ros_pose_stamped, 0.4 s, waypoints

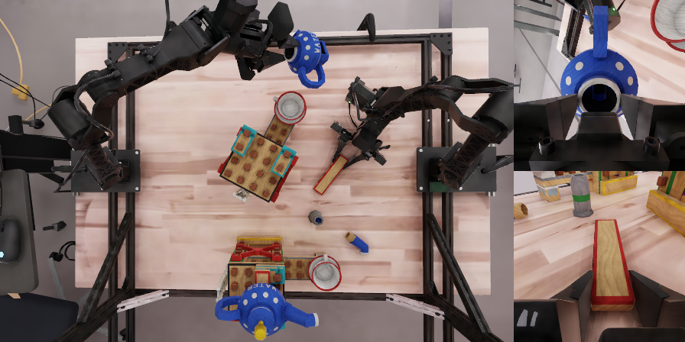R 23 -189 11, -74 56 -37, 61 79 -1, 31. L 278 -32 180, 7 -81 -58, -31 53 -79, 46. Camera -2 8 850, 0 5 -100, 0 -100 -5
right_pose: {position: {x: 0.0235, y: -0.1888, z: 0.0112}, orientation: {x: -0.271, y: -0.782, z: -0.175, w: 0.533}}
right_gripper: {position: 0.0309}
left_pose: {position: {x: 0.2782, y: -0.0315, z: 0.1797}, orientation: {x: 0.155, y: -0.875, z: 0.457, w: 0.040}}
left_gripper: {position: 0.0458}

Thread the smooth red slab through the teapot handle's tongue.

right_pose: {position: {x: 0.0591, y: -0.1786, z: 0.0601}, orientation: {x: -0.360, y: -0.784, z: -0.157, w: 0.481}}
right_gripper: {position: 0.0167}
left_pose: {position: {x: 0.2580, y: 0.0288, z: 0.1910}, orientation: {x: 0.105, y: -0.936, z: 0.335, w: 0.031}}
left_gripper: {position: 0.0309}
